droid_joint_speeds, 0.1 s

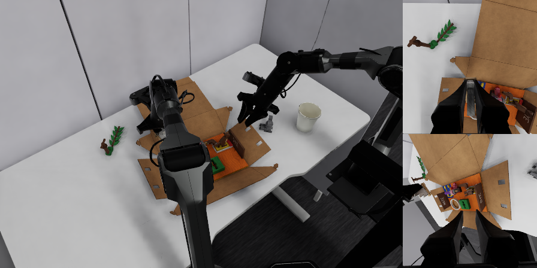R joints 20 96 -65 32 50 29, 322 -98 145, 19 50 -85, -43 -73 -53, 25. L joints -24 123 -107 7 62 -26, 468 123 122, 29 -1 -96, -1 -100 0, 13. Camera -128 424 879, 51 -40 -76, -62 -79 0

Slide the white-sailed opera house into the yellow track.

[-0.03, -0.32, 0.32, -0.13, -0.19, -0.83, 0.75, -0.11, 0.34, -0.10, -0.06, -0.08, 0.27, 1.00]
